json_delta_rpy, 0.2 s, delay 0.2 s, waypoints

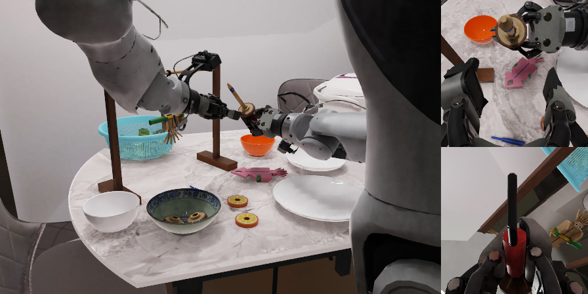R 490 -128 165, 100 5 -1, -4 74 -67, 7. L 453 -25 202, 3 -94 -34, -100 -2 -2, 68. Camera -193 560 407, 71 -63 -32, -66 -75 0

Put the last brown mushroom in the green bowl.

{"right": {"position": {"x": 0.5, "y": 0.6, "z": 0.3}, "rotation": {"roll": -0.2, "pitch": 0.2, "yaw": 0.0}, "grip": 0.00}, "left": {"position": {"x": 6.9, "y": -54.2, "z": 1.1}, "rotation": {"roll": -4.9, "pitch": 0.0, "yaw": -0.1}, "grip": 0.57}}
